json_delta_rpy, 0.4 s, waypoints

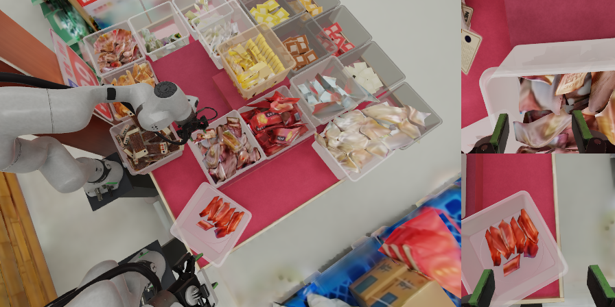R 348 -332 388, 50 -2 -87, 1 -100 2, 91. L 528 149 185, 5 -17 -98, 100 0 5, 67. Camera 531 -180 1072, 9 19 -98, 86 -50 -2

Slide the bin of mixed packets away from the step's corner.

{"left": {"position": {"x": 82.8, "y": 3.1, "z": -14.7}, "rotation": {"roll": 4.2, "pitch": 2.6, "yaw": 0.9}}}
